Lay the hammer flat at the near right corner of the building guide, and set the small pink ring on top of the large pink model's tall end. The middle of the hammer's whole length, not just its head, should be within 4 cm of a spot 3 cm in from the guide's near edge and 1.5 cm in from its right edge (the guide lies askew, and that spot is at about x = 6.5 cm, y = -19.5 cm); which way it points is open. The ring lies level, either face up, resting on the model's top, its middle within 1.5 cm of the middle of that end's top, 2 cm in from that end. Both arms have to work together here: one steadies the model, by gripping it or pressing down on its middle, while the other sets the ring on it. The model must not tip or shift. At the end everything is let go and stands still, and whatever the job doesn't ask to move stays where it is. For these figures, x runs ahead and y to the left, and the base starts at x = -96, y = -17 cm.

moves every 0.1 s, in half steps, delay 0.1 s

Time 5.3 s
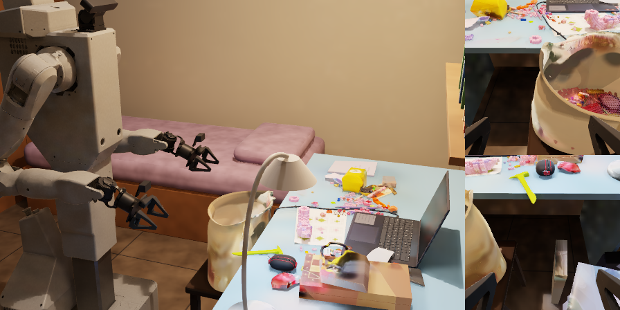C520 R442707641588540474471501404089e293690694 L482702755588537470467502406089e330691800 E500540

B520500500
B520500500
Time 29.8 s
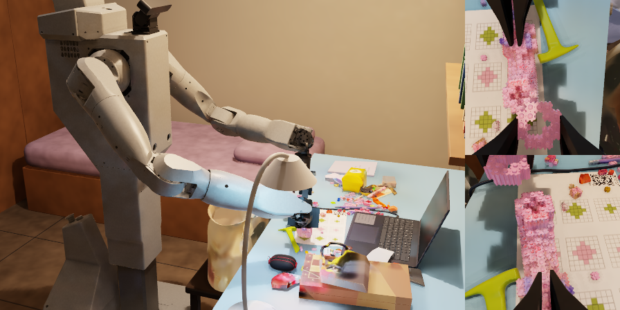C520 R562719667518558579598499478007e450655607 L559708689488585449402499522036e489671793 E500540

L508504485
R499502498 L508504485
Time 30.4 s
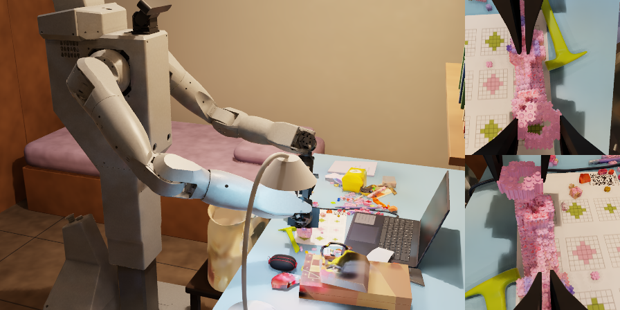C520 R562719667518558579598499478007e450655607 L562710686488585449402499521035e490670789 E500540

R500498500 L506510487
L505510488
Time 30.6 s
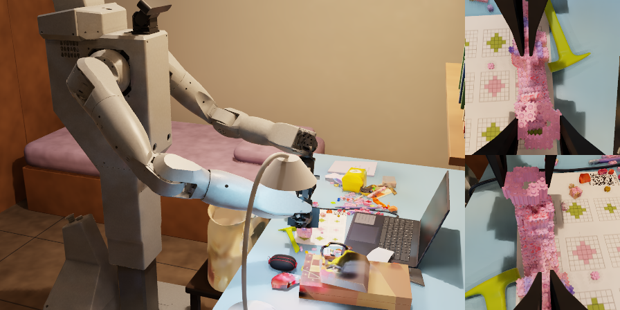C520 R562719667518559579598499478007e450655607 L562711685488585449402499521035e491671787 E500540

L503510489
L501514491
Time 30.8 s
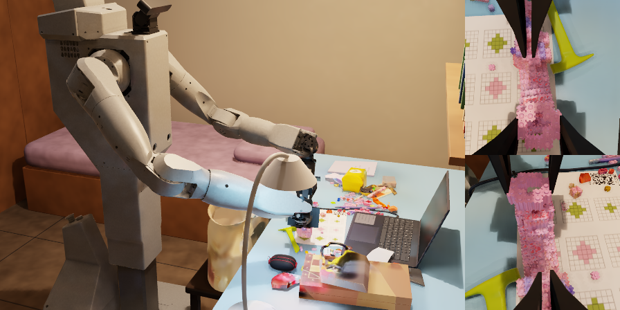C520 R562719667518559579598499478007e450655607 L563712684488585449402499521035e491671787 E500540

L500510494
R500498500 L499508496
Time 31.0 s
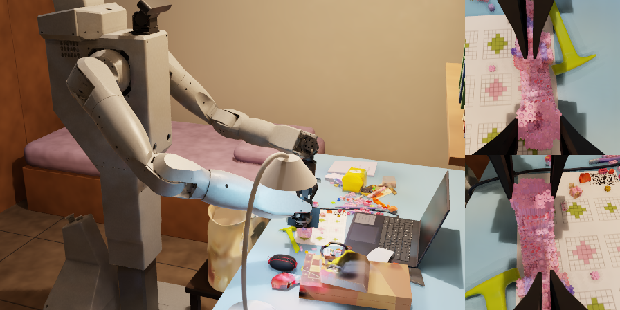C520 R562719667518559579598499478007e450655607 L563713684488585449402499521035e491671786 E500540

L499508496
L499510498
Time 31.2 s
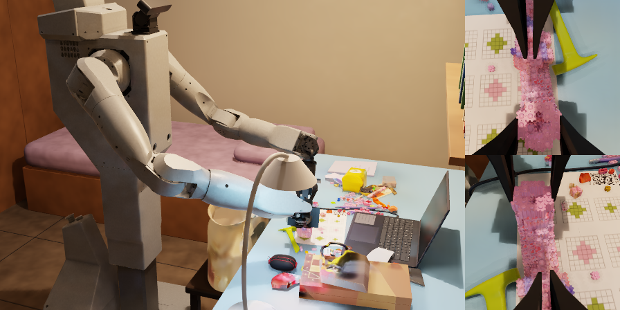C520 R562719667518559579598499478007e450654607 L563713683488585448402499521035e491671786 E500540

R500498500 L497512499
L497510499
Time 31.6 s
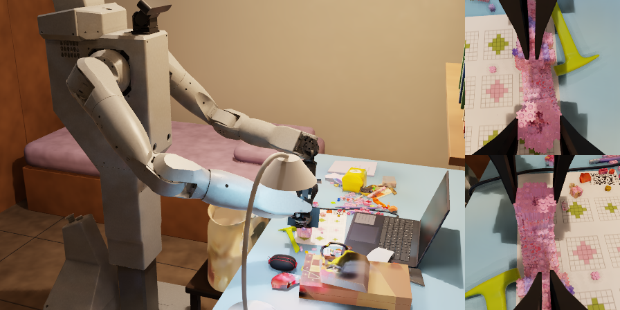C520 R562719667518559579598499479007e450654607 L564713683489585448402500522035e491671785 E500540

L497506499
L498506501
L498506501
L498506501
L498504501
L498504501
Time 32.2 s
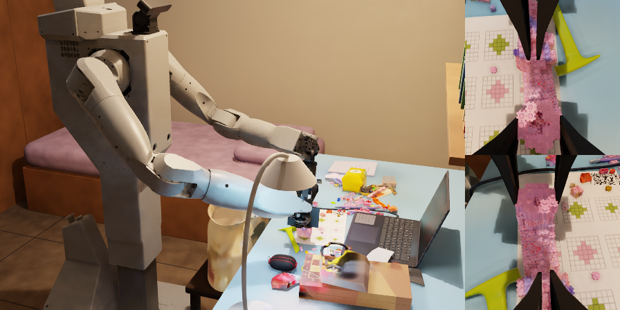C520 R562719667518559579598499479007e450654607 L564713683489585448402500522035e491671785 E500540

L498504501
L498504501
R500502500 L500500500
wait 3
L500500500500500500523
L500498500500500500523
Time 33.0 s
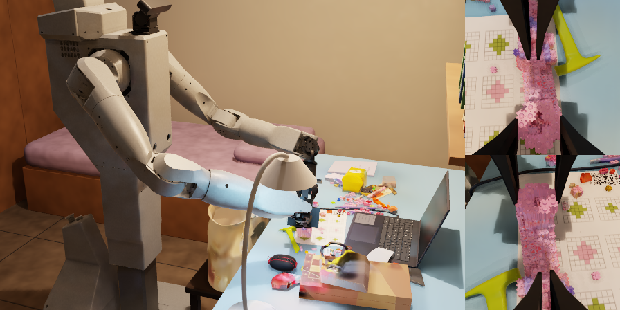C520 R562719667518559579598499479007e450654607 L564714683489585448402500522042e491671785 E500540

L499494498500500500515
L496494499
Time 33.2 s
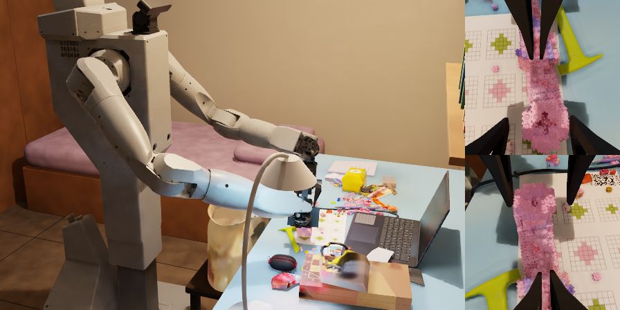C520 R562719667517559579598499479007e450654607 L564714683489585448402500522056e491671785 E500540

L502468508
L507442517
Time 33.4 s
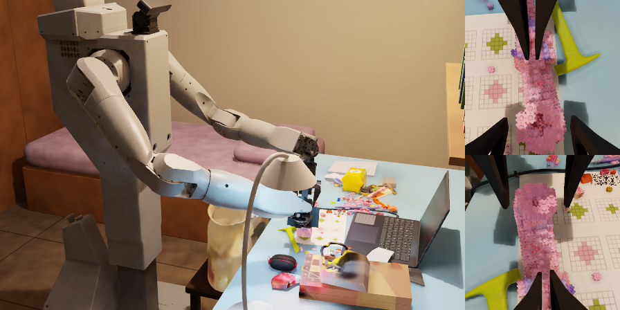C520 R562719667517559579598499479007e450655607 L563714683488585449403499522056e491671786 E500540

R507476502510500497500 L514424544497500499512
R512452505520500496500 L528416573497498497512
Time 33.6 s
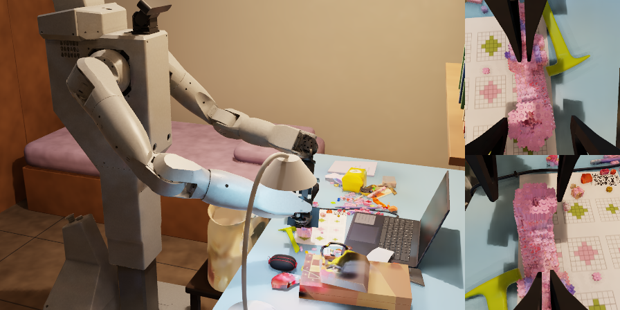C520 R562719667517558579598500479007e450655607 L561709685486585449403498524061e491670789 E500540

R506448487516500497500 L531430576499498496513
R500458468505500496500 L525452564501498497508
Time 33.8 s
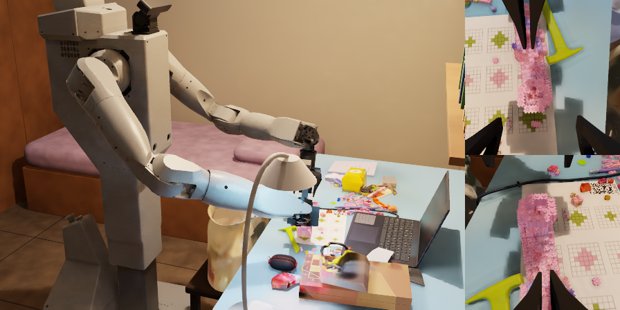C520 R562715668517553583598501479007e449655607 L565701694488585449403500522070e492667794 E500540

R493460460503500497540 L512474530500498500505
R495460453501502497540 L501484504
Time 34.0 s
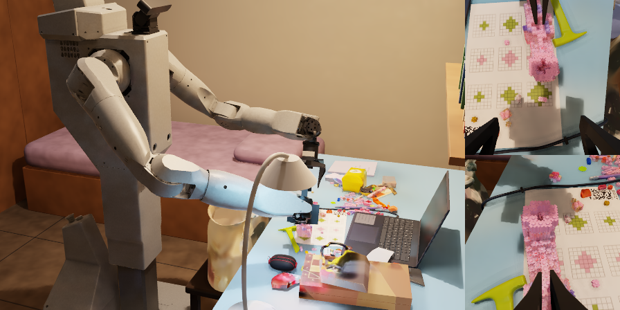C520 R560713666516552584598501481021e448654604 L568699699489586449402500521073e493665797 E500540

R498464461501502497533 L499490496
R499468471501502497513 L499488496
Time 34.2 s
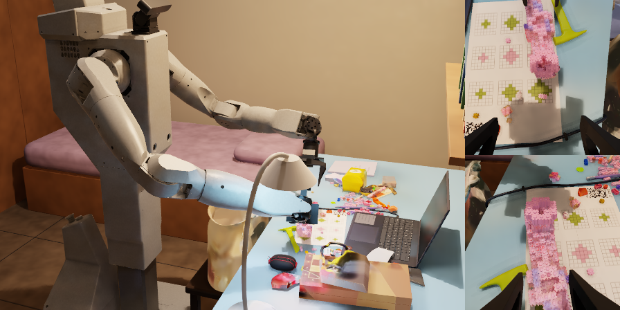C520 R559711660517553583598500480049e446653602 L568699699489586449402500521073e493665798 E500540

R500472481503500497505 L499488496
R501474485501500497523 L499492498
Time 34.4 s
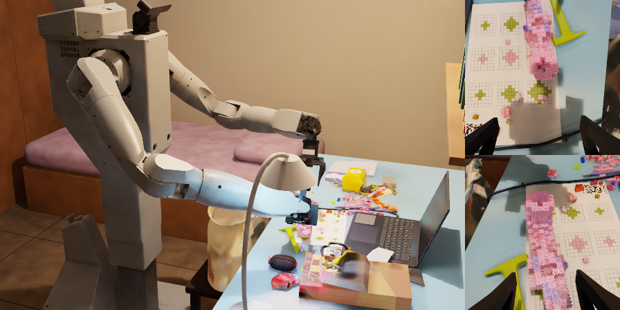C520 R558710657518553583598500479053e445652600 L567698698489585449402500521073e493665798 E500540

R503476489502500499522
R503474491503500497512
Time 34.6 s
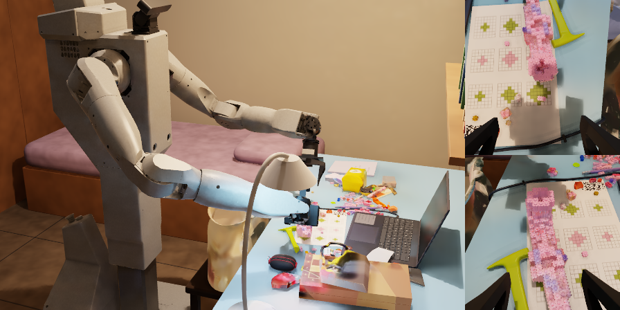C520 R558709656517553583598500479074e444652599 L567698698489585449402500521073e493665798 E500540

R503476489
R503476489
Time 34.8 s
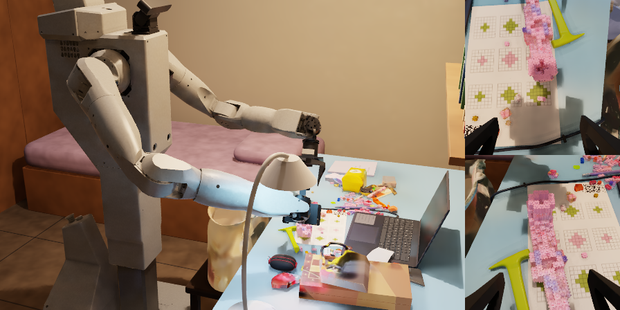C520 R558708657517552583598500480075e444651598 L567698698489585449402500521073e493665798 E500540

R505478490
R506482492
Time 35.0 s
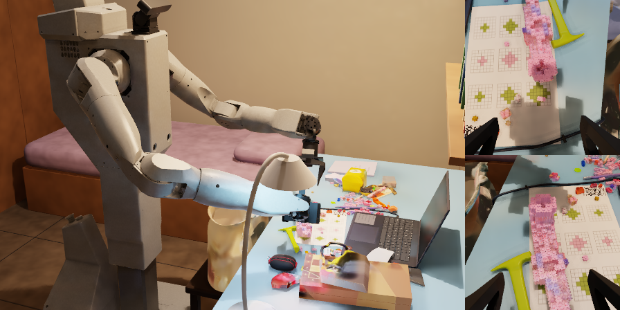C520 R558707656517552583598500480075e444651598 L567698698489585449402500521073e493665798 E500540

R506484498
R506484500
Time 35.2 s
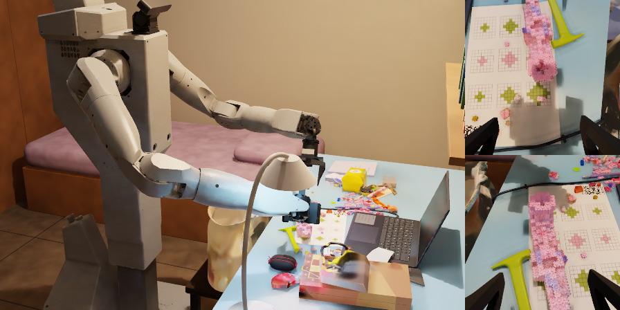C520 R558707655517552583598500480075e444651598 L567698698489585449402500521073e493665798 E500540

R506484500
R504488501
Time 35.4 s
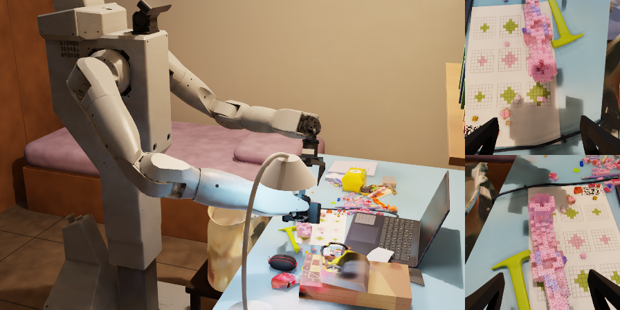C520 R558706655518552584598500479075e444651597 L567698698489585449402500521073e493665798 E500540

R502494499
hold
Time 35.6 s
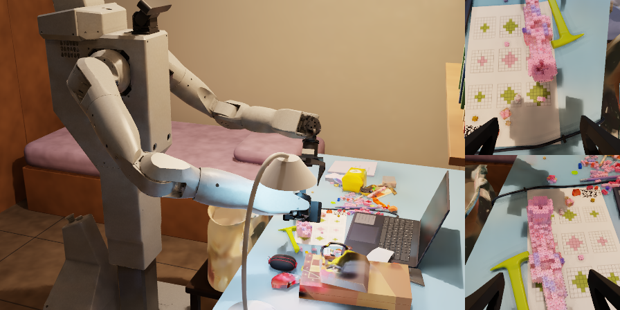C520 R558705655518552584598499479075e444651597 L567698698489585449402500521073e493665798 E500540

hold
hold
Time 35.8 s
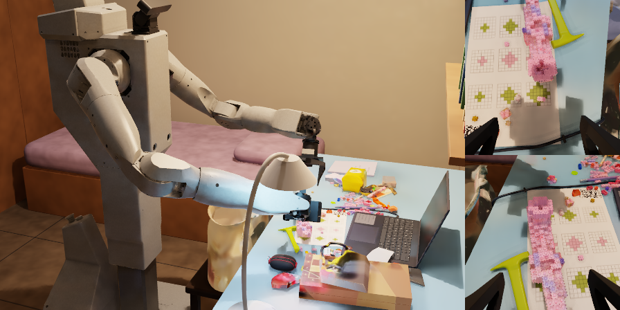C520 R558705655518552584598500479075e444651597 L567698698489585449402500521073e493665798 E500540

hold
hold
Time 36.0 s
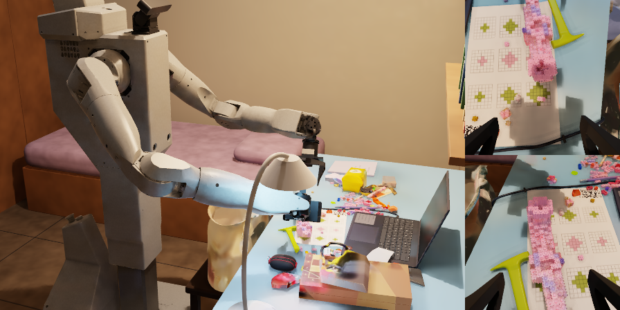C520 R558705655518552584598500479075e444651597 L567698698489585449402500521073e493665798 E500540

hold
hold
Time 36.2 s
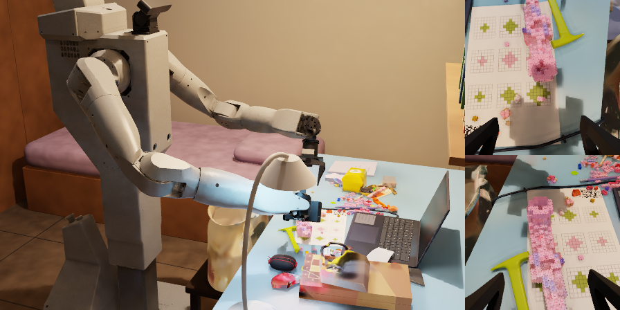C520 R558705655518552584598500479075e444651597 L567698698489585449402500521073e493665798 E500540

hold
hold
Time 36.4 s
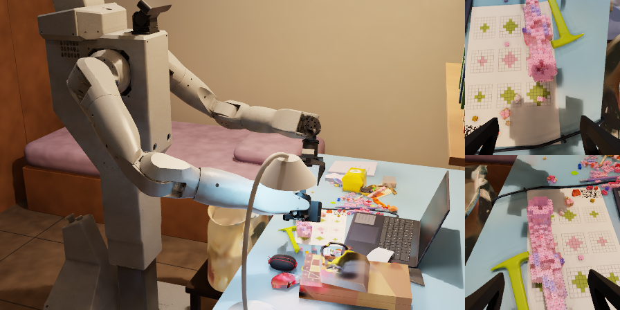C520 R558705655518552584598500479075e444651597 L567698698489585449402500521073e493665798 E500540

hold
hold
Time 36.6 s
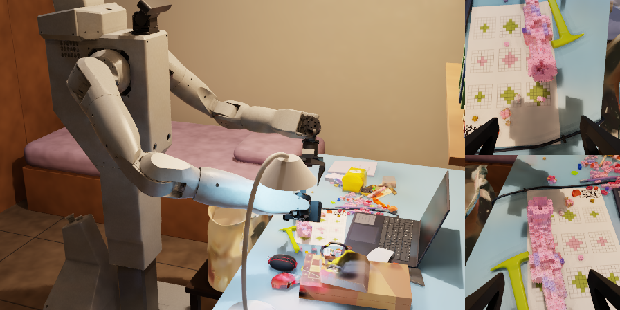C520 R558705655518552584598500479075e444651597 L567698698489585449402500521073e493665798 E500540

hold
hold
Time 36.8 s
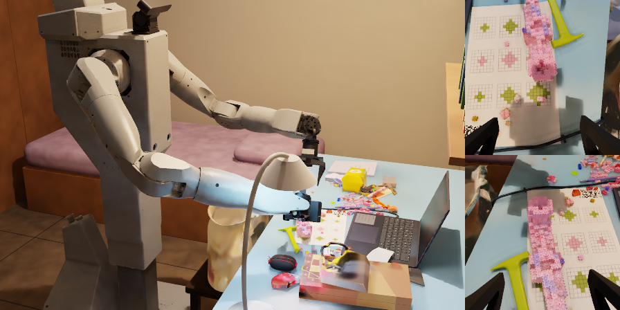C520 R558705655518552584598500479075e444651597 L567698698489585449402500521073e493665798 E500540

done
